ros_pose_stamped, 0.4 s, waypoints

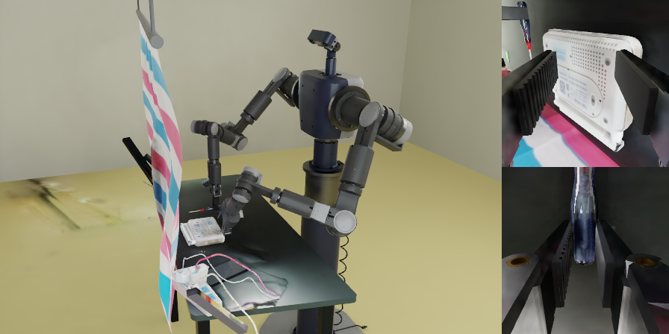R 465 -81 40, 0 4 -100, -1 -100 -4, 15. L 514 178 86, -3 -76 -65, 2 65 -76, 42. Camera 943 1678 878, -32 -88 -34, -94 34 0
right_pose: {position: {x: 0.4650, y: -0.0807, z: 0.0396}, orientation: {x: -1.000, y: 0.007, z: 0.000, w: 0.021}}
right_gripper: {position: 0.0152}
left_pose: {position: {x: 0.5139, y: 0.1780, z: 0.0856}, orientation: {x: -0.015, y: -0.908, z: 0.418, w: 0.008}}
left_gripper: {position: 0.0423}

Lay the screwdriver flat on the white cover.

right_pose: {position: {x: 0.4644, y: -0.0768, z: 0.0613}, orientation: {x: -1.000, y: 0.005, z: -0.003, w: 0.026}}
right_gripper: {position: 0.0057}
left_pose: {position: {x: 0.5138, y: 0.1856, z: 0.0997}, orientation: {x: -0.012, y: -0.907, z: 0.421, w: 0.008}}
left_gripper: {position: 0.0438}
